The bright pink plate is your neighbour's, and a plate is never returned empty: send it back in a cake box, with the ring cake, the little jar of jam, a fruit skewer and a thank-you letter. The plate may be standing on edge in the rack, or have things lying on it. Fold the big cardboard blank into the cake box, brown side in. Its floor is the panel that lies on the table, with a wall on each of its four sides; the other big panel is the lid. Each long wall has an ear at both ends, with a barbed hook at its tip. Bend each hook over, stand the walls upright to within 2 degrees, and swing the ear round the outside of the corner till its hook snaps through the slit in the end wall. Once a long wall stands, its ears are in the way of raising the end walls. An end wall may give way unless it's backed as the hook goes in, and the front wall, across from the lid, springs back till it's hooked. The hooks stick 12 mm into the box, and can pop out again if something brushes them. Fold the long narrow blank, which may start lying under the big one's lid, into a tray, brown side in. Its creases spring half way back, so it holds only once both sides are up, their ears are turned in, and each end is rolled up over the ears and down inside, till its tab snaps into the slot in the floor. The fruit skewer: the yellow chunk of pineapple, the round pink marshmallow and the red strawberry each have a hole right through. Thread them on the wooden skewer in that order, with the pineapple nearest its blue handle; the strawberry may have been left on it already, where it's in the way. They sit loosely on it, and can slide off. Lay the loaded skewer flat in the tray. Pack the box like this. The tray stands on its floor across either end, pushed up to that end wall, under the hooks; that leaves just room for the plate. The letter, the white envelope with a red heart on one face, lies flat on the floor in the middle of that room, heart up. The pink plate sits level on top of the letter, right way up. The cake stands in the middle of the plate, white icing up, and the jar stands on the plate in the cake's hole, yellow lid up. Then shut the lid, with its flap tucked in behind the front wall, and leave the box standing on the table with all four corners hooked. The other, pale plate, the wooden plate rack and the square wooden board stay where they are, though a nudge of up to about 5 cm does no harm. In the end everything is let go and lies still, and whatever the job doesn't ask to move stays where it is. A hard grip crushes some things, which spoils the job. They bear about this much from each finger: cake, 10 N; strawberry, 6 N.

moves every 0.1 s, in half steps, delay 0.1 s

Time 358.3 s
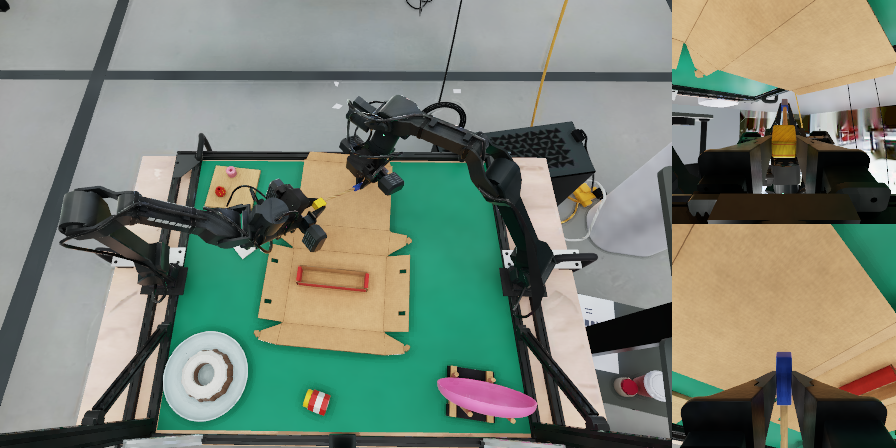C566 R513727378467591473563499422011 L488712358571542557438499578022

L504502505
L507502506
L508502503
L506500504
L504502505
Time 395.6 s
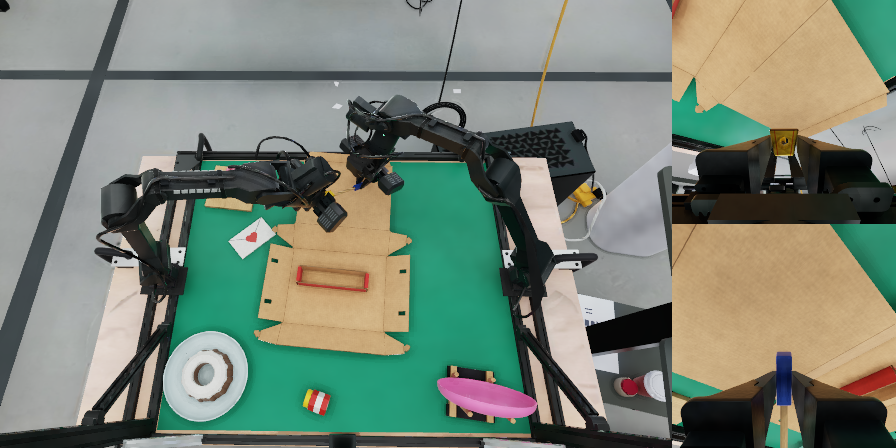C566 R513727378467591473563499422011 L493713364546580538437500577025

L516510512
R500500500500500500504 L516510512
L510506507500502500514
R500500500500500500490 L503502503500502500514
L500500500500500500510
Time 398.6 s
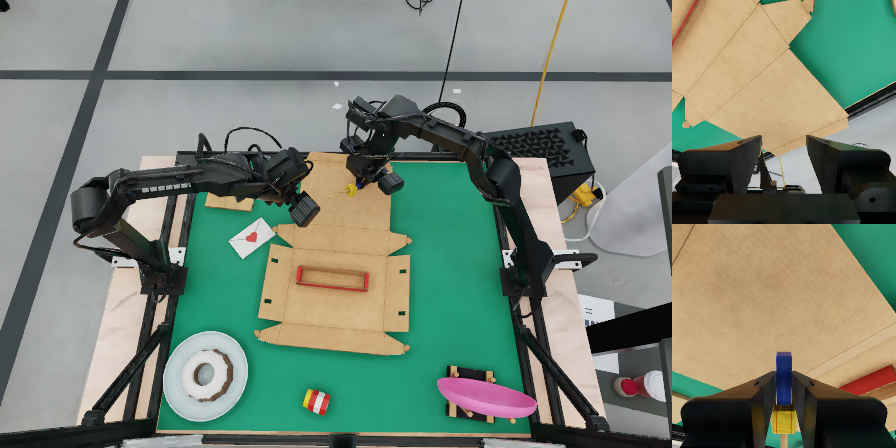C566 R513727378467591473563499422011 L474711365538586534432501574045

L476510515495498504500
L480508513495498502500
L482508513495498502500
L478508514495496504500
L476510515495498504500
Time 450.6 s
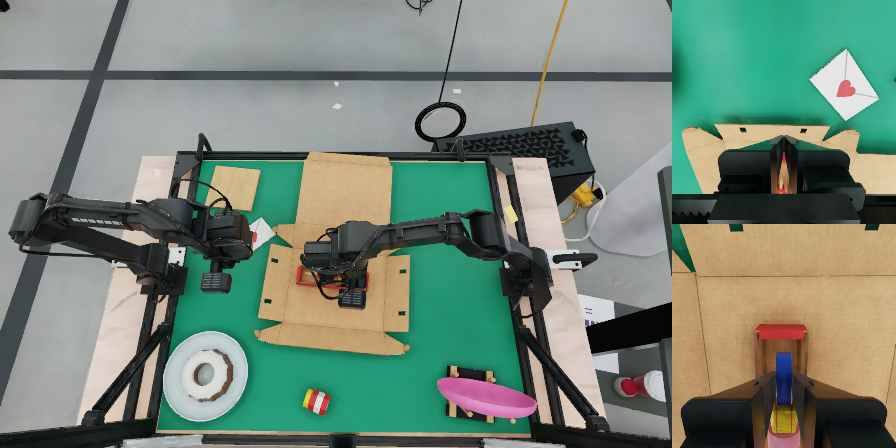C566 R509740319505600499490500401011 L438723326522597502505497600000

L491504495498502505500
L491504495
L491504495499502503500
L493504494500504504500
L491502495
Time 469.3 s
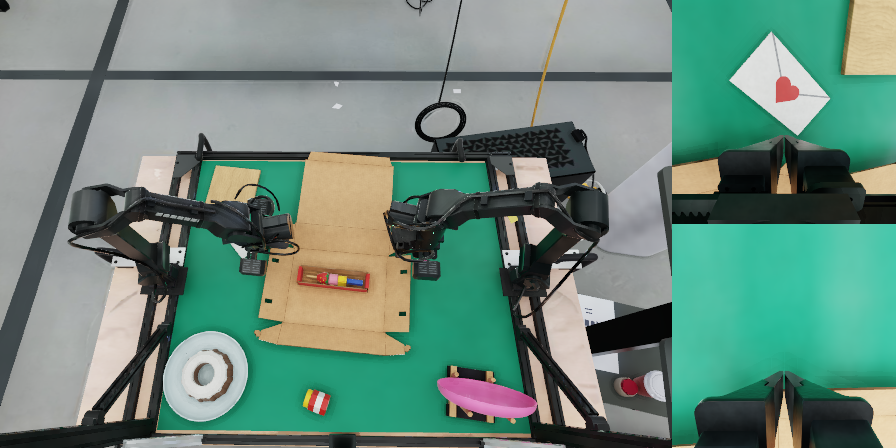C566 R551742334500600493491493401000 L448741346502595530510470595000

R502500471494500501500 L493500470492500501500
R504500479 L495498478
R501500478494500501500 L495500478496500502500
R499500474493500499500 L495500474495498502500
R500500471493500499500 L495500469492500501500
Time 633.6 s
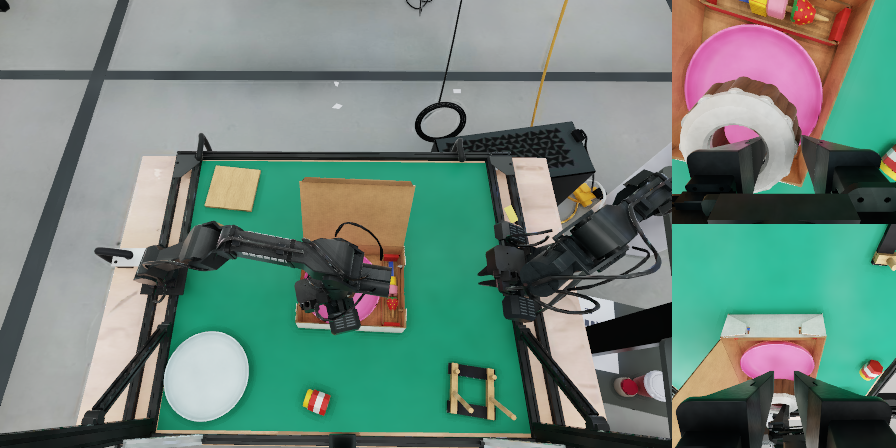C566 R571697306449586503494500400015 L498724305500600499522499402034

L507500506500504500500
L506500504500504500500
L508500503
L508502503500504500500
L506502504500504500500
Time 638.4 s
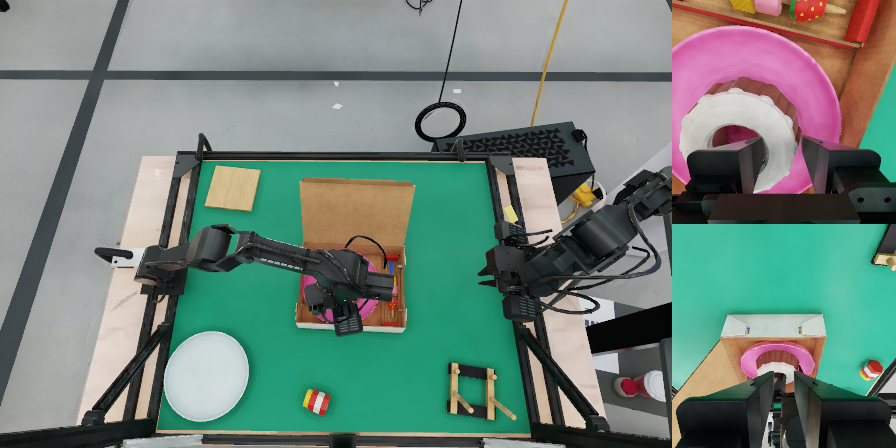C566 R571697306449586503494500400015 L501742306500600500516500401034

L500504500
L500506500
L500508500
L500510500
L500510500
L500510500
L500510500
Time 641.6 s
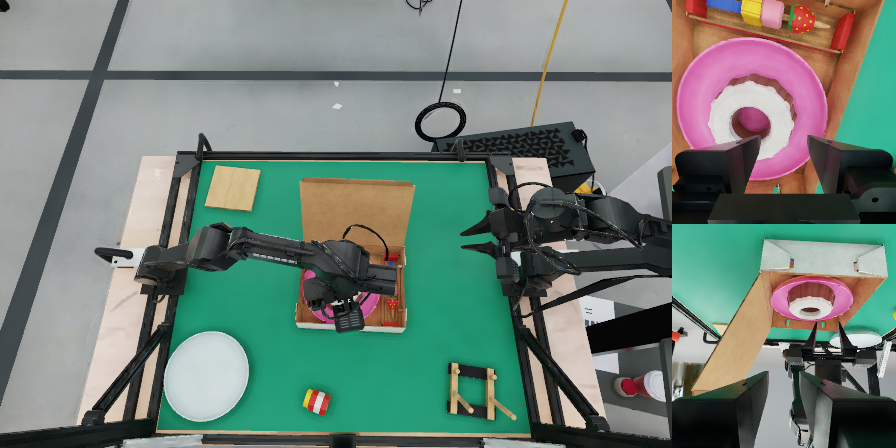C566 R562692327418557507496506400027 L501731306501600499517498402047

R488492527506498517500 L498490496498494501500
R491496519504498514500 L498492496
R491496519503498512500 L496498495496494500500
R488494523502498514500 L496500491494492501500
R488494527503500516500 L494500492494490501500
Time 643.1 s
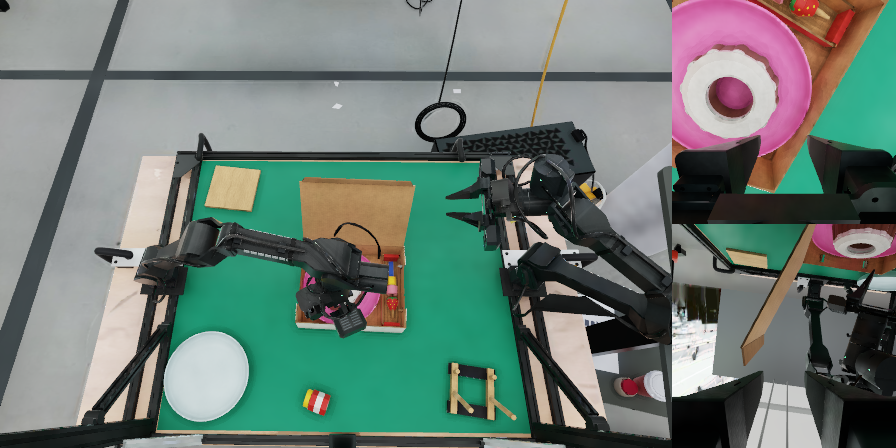C566 R555686345402521507496515401032 L498730299502599483542484411047

R487492525503498516500 L493500485489484500500
R492494521501500513500 L492500488492488501500
R489494520501500513507 L492500488494488501500
R486494522502498514507 L493500485491486500500
R485494524504498518500 L493500485489484500500
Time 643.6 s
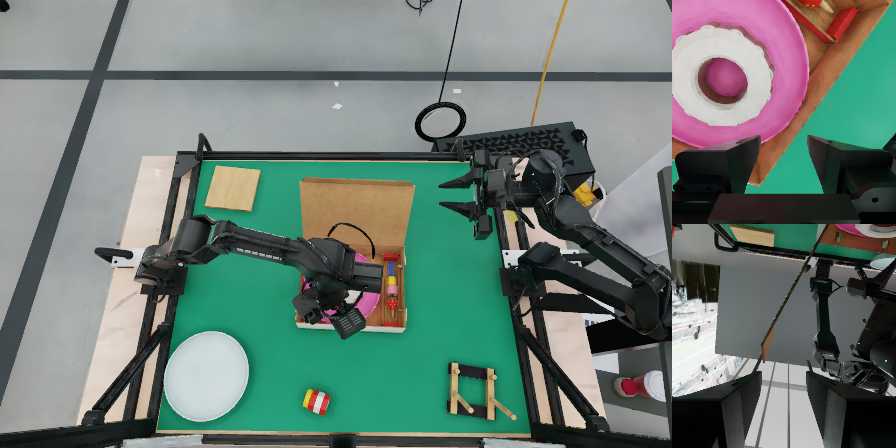C566 R551685351401509506495515401038 L496730296504597476553478418047

R485494524504498518500 L493500485489484500500
R488496518503498512500 L493500490492488501500
R483496510501500506500 L492500486489484500500
R475498507500500504500 L488500479485478500500
R477498503 L488500479485478500500
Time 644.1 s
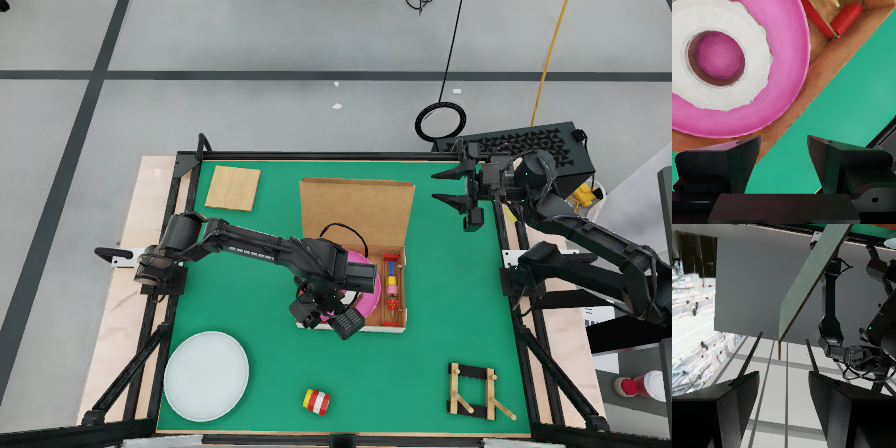C566 R547685355400500505495516401039 L494730292508594468564471429047

R490498502 L488500479485478500500
L488500477483474501500
L489500481486480502500
L488500479486478502500
L488498477485474500500
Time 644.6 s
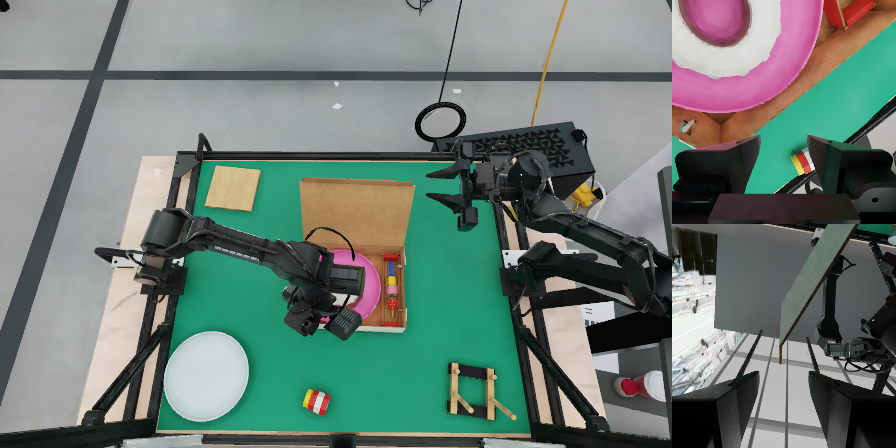C566 R545684355400499505495517402039 L491730288513590459576464446047

L489500481487478501500
L489500481485480500505
L488500477483476501505
L489500481486478502500
L489498481486478502500
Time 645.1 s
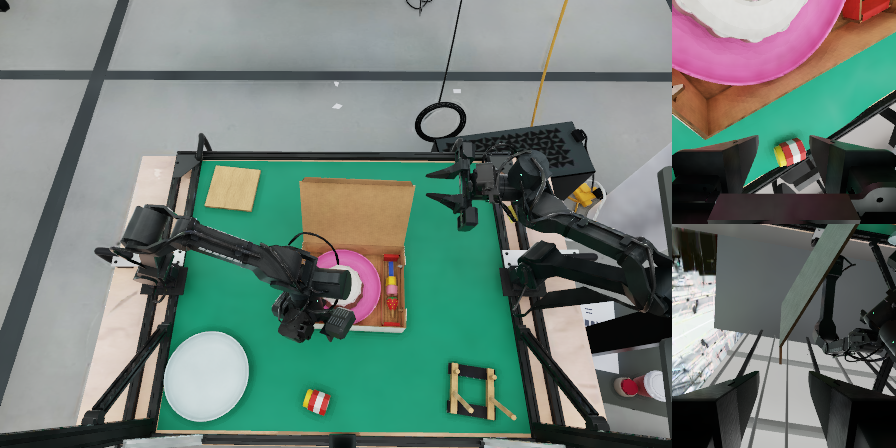C566 R545685355400499505495517402039 L488730282522584451586460470052

L488500477483476501500
L489502481486480502500
L489500481487478499500
L486498478485474500500
L489500481486478502500
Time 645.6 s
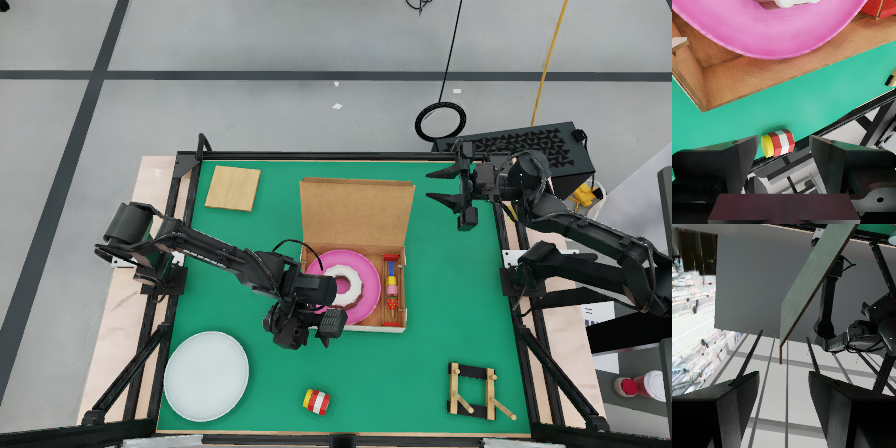C566 R545685355400499505495517402039 L485730277533578447590457493052

L489500481486480502500
L489500481485476500500
L487500482485478500500
L487500482486478502500
L487500480484474503500
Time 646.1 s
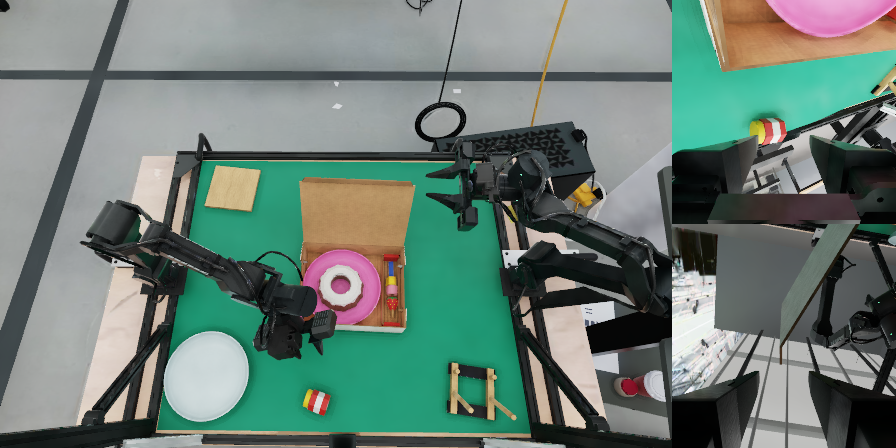C566 R545685355400499505495517402039 L483730273542572445590458514052

L489500481487478501500
L490500483487478499500
L488500479483476501500
L488502483486478502500
L488500483486478502500
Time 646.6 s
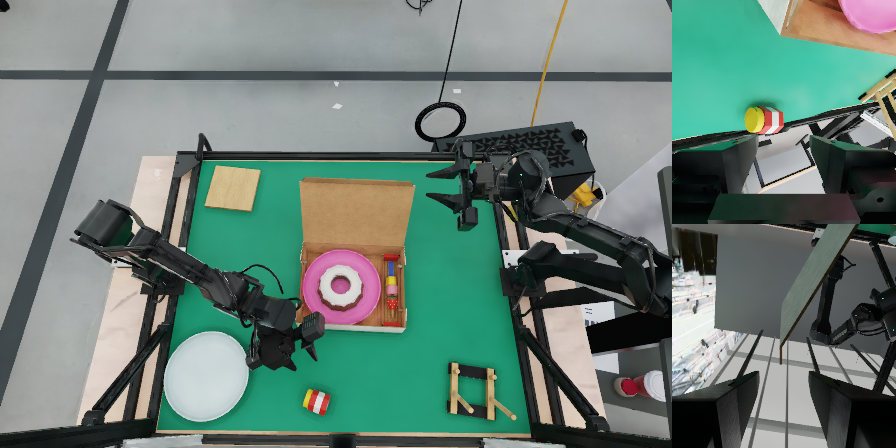C566 R545685355400499505495517402039 L480730267553565446585463539052

L488502479485474500500
L489502481486478502500
L490502483486478502500
L487502480483476501500
L487502482487480499500
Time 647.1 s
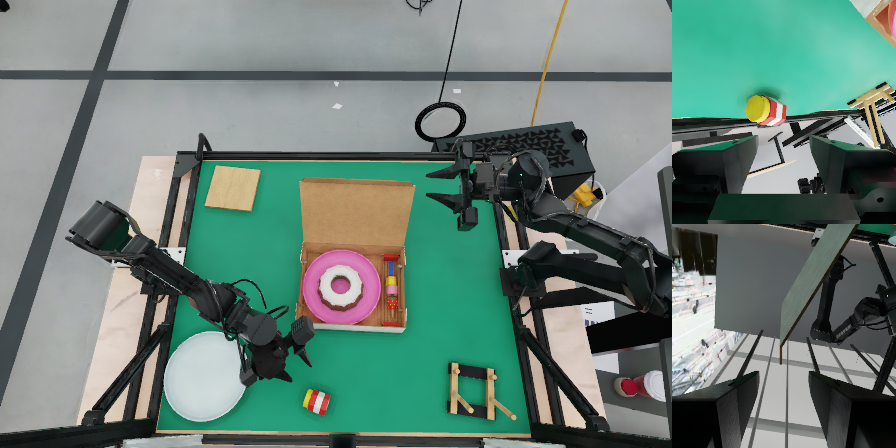C566 R545685355400499505495517402039 L477731262563559449575470559052

L491504484487478499505
L487508482484474503505
L489506485486478502500
L491508484486478502500
L487512482485474500500
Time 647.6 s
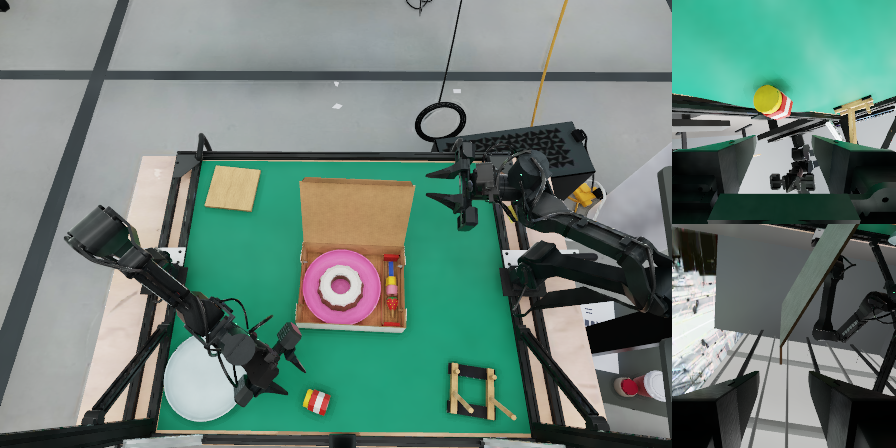C566 R545685355400499505495517402039 L475732258572554456563477574056

L489510485486478502500
L492512488487480501500
L492516488486478502500
L491516489486478502500
L495516494487480501500
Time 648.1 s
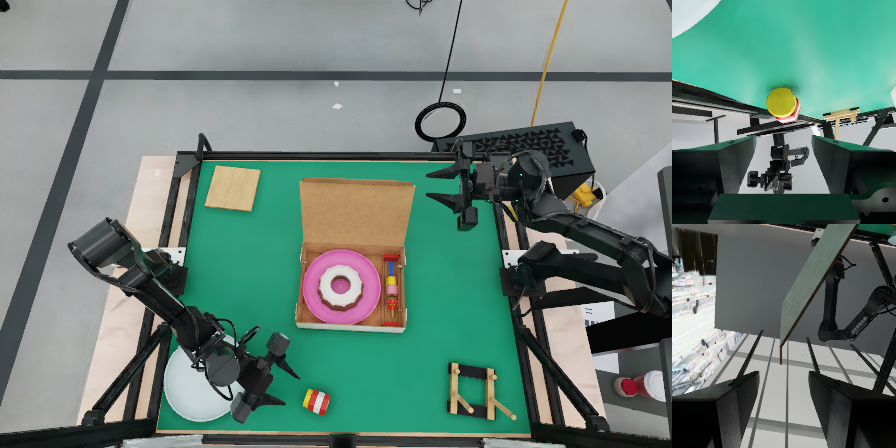C566 R545685355400499505495517402039 L472735254579549465546489588056

L496518495489480500500
L497516493487482501500
L498514495489484500500
L498512496494490501500
L502510499496494500500
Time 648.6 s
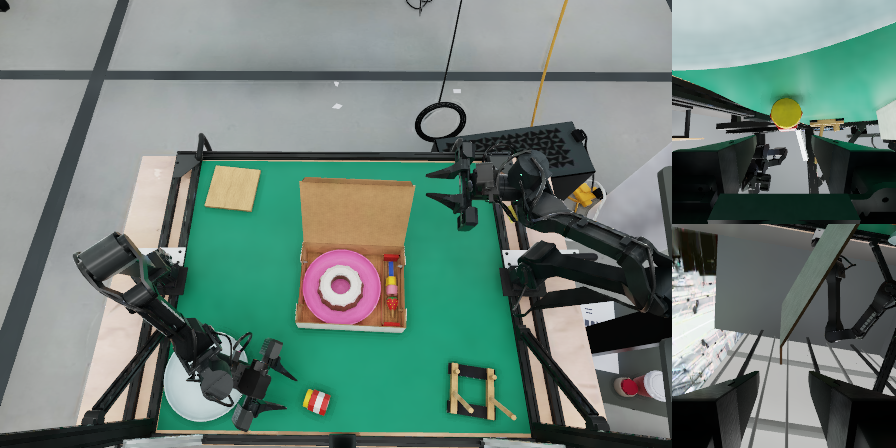C566 R545685355400499505495517402039 L472739253584547472534496594056

L502510499498496501500
L502510499
L500510500497496499500
L500510500
L500508500498496501500
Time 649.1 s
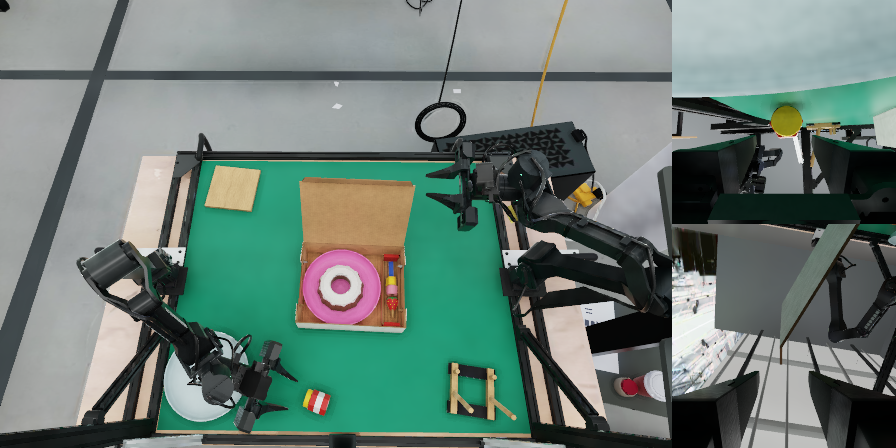C566 R545685355400499505495517402039 L472741253584547474531498595056

L500510500
L500510500498498501500
L500510500497498499500
L500508500
L500508500498496501500
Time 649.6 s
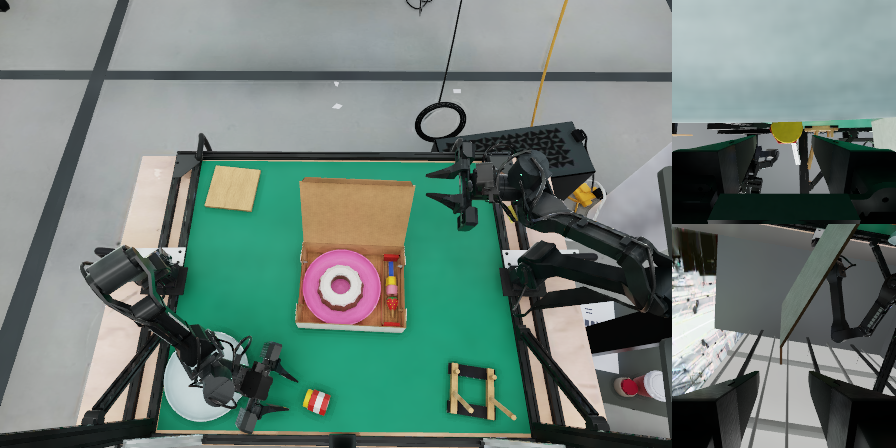C566 R545685355400499505495517402039 L472744253585546475529499596056

L500508500
L500508500
L500508500
hold
hold
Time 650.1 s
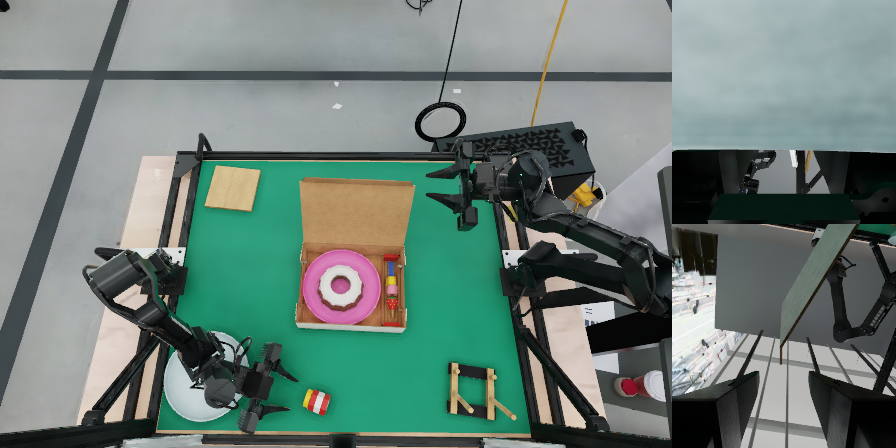C566 R545685355400499505495517402039 L473745253585547476527500596056

hold
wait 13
L510504498
L521510493
L527510492
L523512492
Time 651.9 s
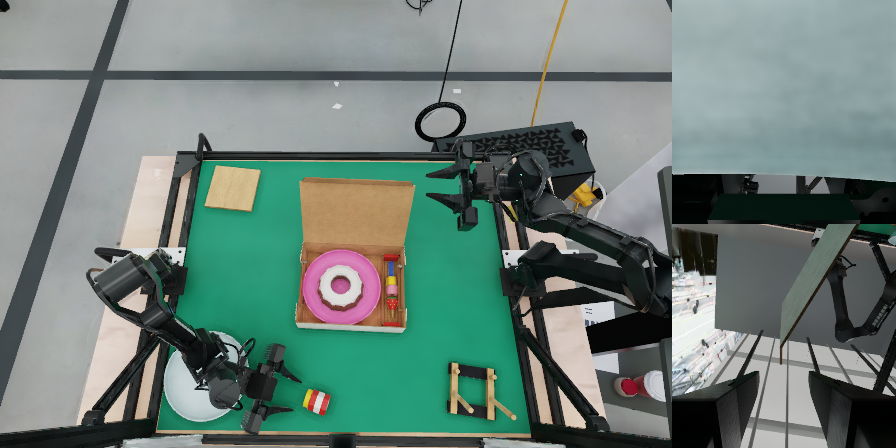C566 R545685355400499505495517402039 L476747252585547476527500596056

L521512493
L513506494499500498489
L505500498497500499489
L502498499498500501493
hold
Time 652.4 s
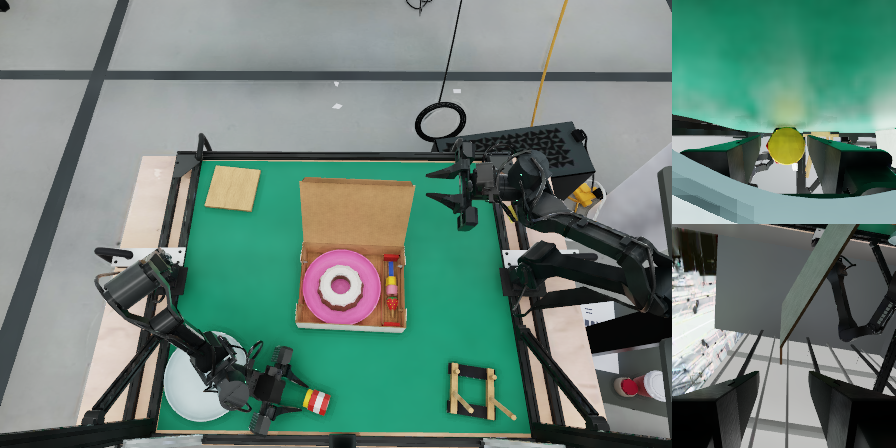C566 R545685355400499505495517402039 L478749251585546475527501596046

hold
hold
L500500500500500500483
L500500500500500500483
L500500500500500500490
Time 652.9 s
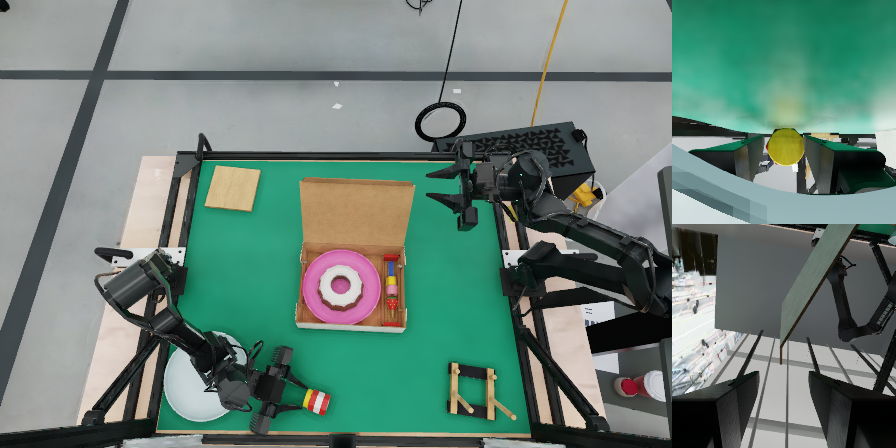C566 R545685355400499505495517402039 L478749251585547476527501596030

hold
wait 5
L500468500505504502500
L501436502511508504500
L502432505518514507500
L502446510525520511500
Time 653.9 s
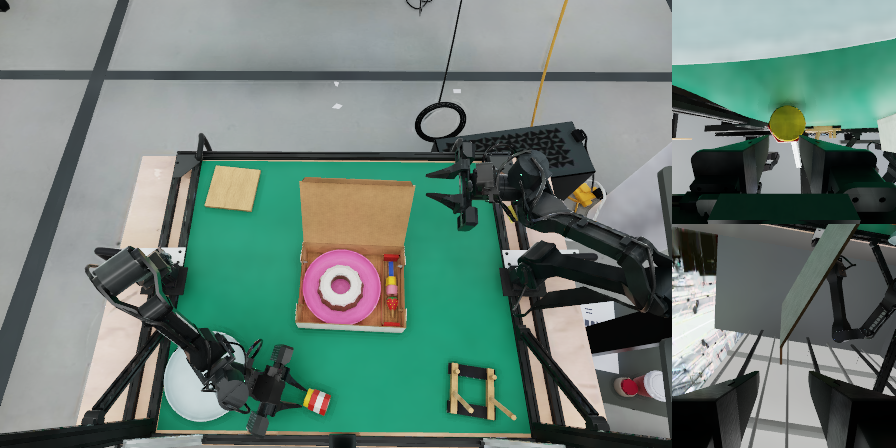C566 R545685355400499505495517402039 L479739252583550475532495595030

L504452514529524511500
L504452514529526511500
L506452517529524511500
L504454518528524514500
L506456524528524514500
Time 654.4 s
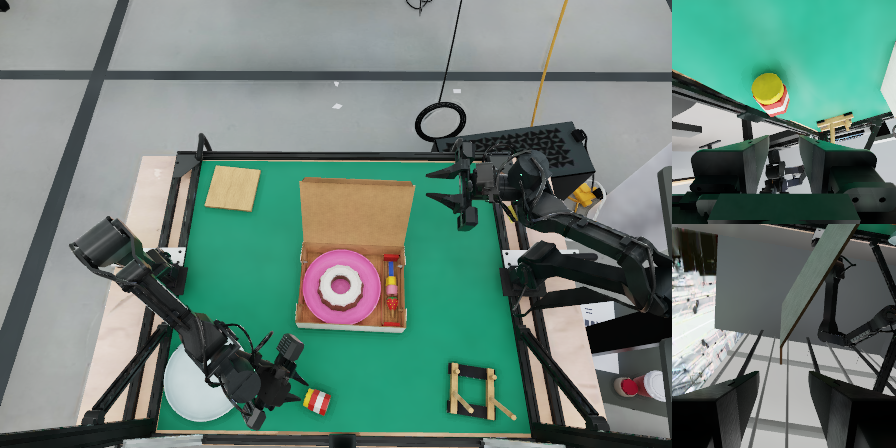C566 R545685355400499505495517402039 L480727256571566473552478582030

L509460529529524511500
L512466536529524511500
L513474540529524511500
L512484536525520511500
L509492531519516509500
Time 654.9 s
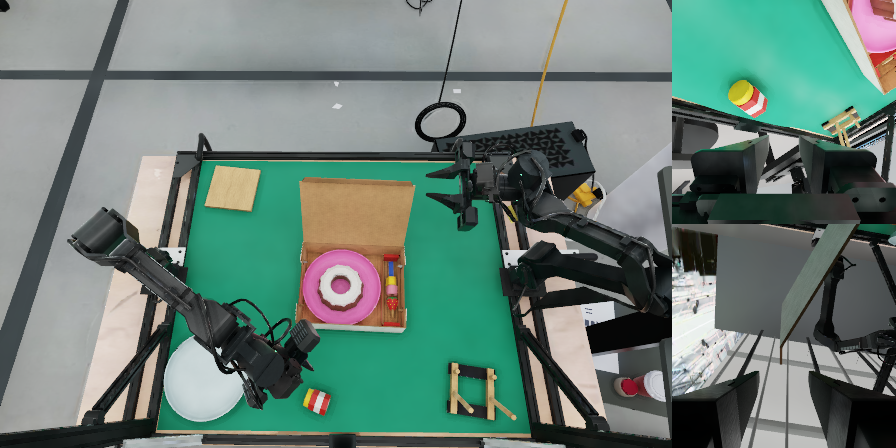C566 R545685355400499505495517402039 L483719264558578477570467563030

L508496527517514508500
L507496521513512505500
L507500521513512505500
L509502525514512507500
L509502529517514508500
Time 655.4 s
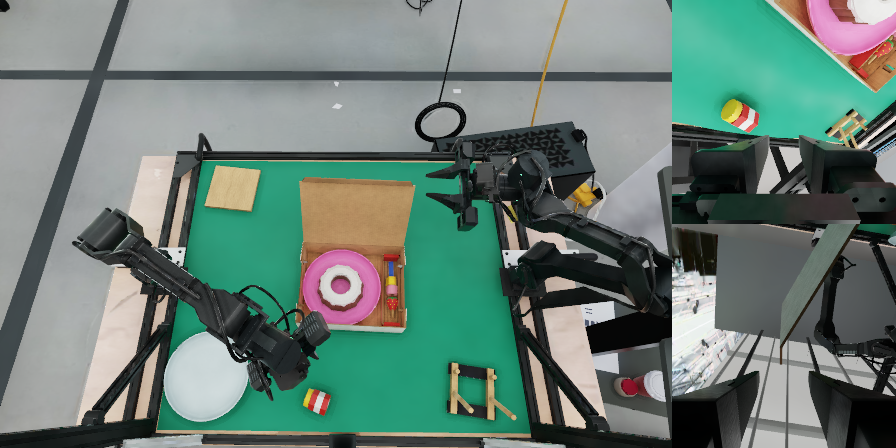C566 R545685355400499505495517402039 L485718270551584481578464551030

L506502524514512507500
L508500523513510505500
L509502525514512507500
L510502528517512508500
L508502523513512505500
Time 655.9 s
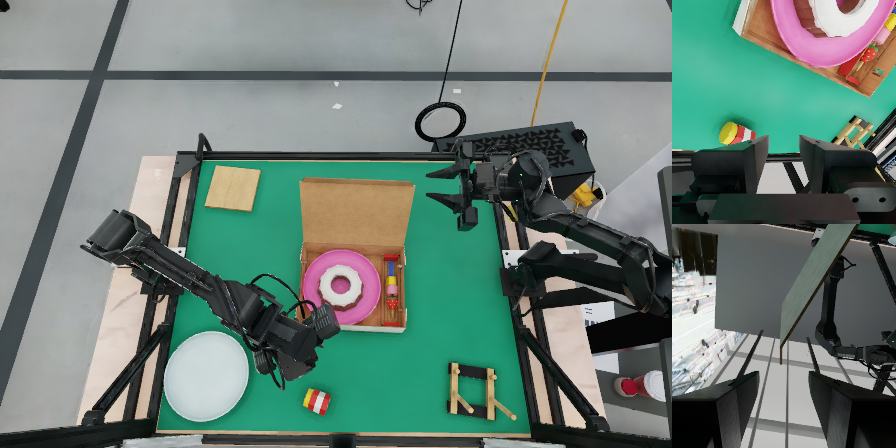C566 R545685355400499505495517402039 L487718277544589487585463538030

L508502523513512505500
L508502527516512506500
L509500531517512508500
L506502524514510507500
L508504523514512507500
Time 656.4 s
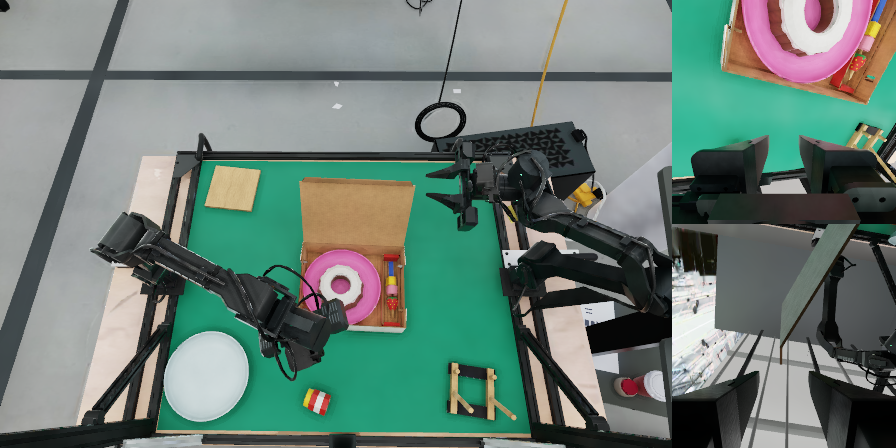C566 R545685355400499505495517402039 L489718283538592494590464525030

L510502526516512506500
L511502530517514508500
L508502523513512505500
L506502524513512505500
L509500525516512506500
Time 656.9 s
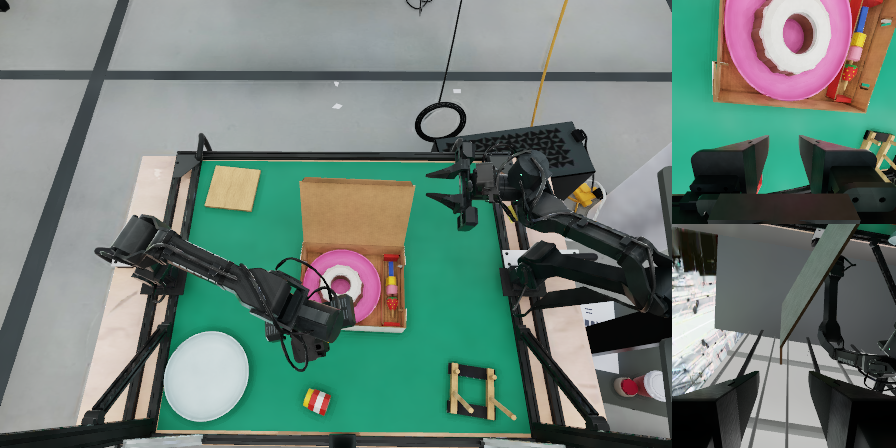C566 R545685355400499505495517402039 L491718288534594501594467510030

L511500530517514508500
L509502525514510507500
L509502525513510505500
L508502527514512507500
L509500529517514508500
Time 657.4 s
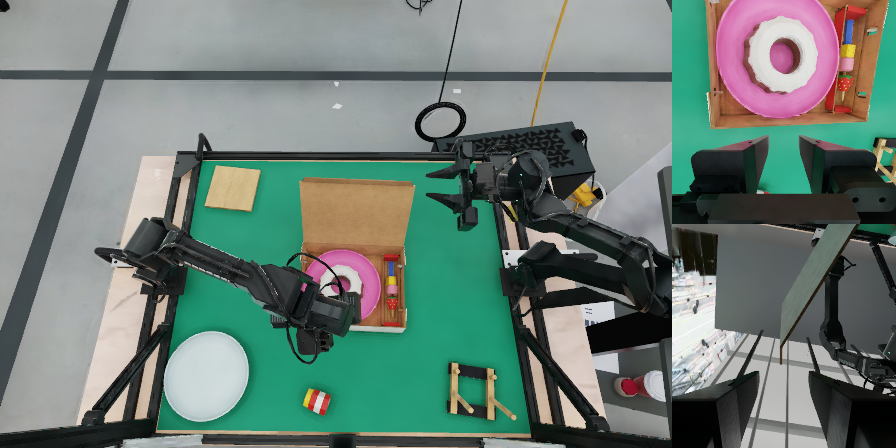C566 R545685355400499505495517402039 L493718295529595510596471497030

L506500524514512507500
L508500523513510505500
L510502526516512506500
L510502528517514508500
L509500525514512507500
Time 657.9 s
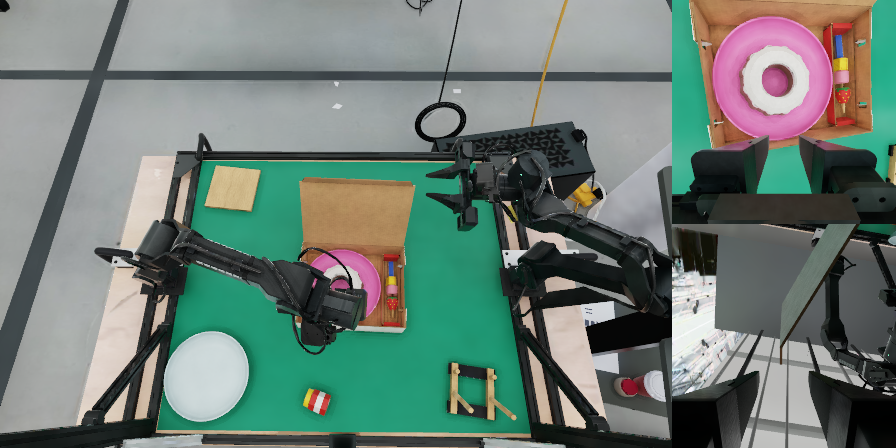C566 R545685355400499505495517402039 L495718302525595519596478483030

L509500525513510505500
L508500527516512506500
L508502527516512506500
L509502525514512507500
L507502521511510506500
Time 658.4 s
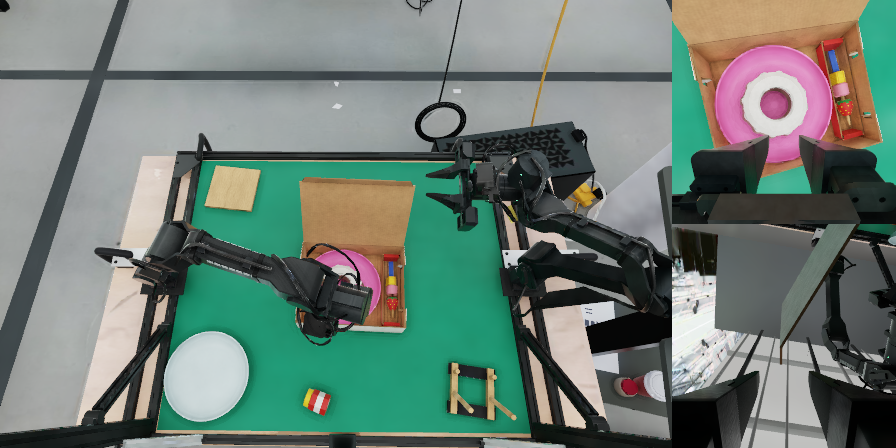C566 R545685355400499505495517402039 L497718308522593528595486472030

L507500521511510506500
L506500517511508504500
L506500517509508505500
L505502515509506505500
L504502514508506503500
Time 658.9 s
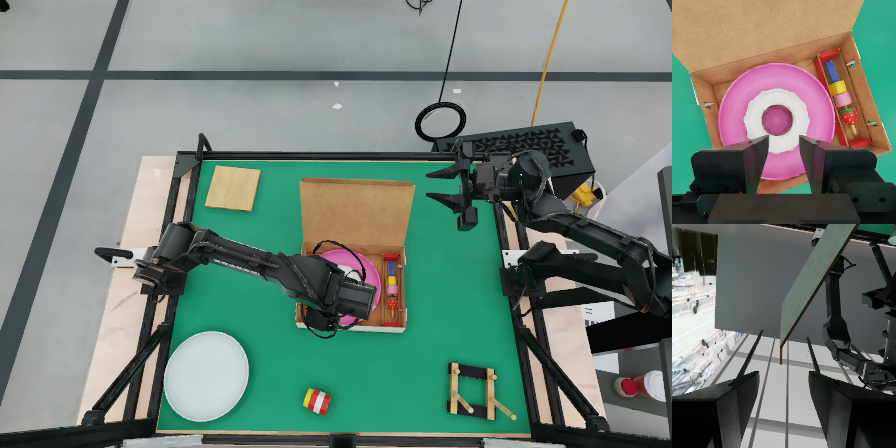C566 R545685355400499505495517402039 L499718312521592534593492464030

L505500511507504501500
L504502509505506502500
L504502509505504502500
L501504508506504504500
L504502509506504504500
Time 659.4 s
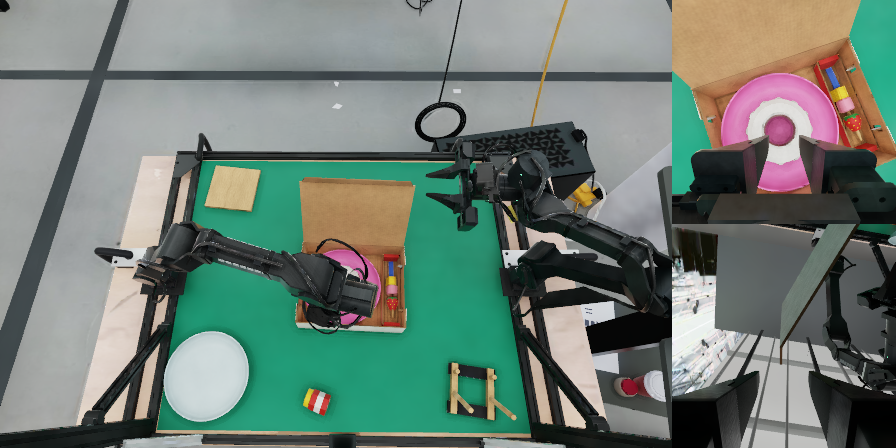C566 R545685355400499505495517402039 L500718315521590538592496460030

L504504509505506502500
L501504508505506502500
L501506508506504504500
L501502506
L501506502
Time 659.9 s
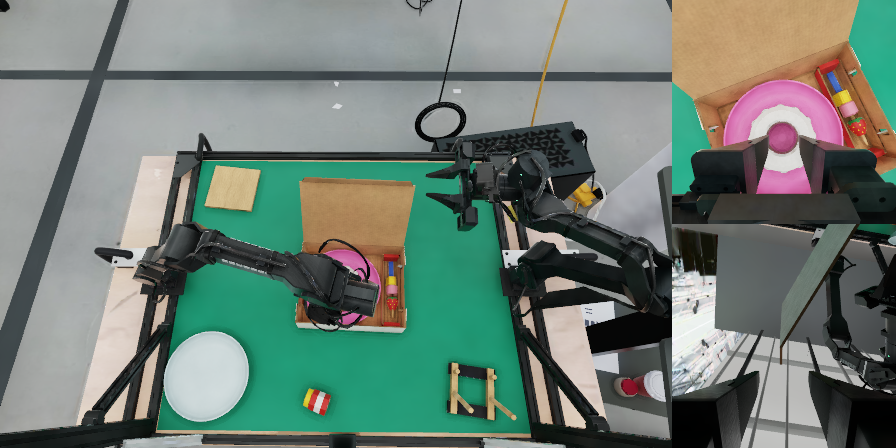C566 R545685355400499505495517402039 L500719316520589541590500457030

L501508502
L501510502
L500510500
L500508500
hold
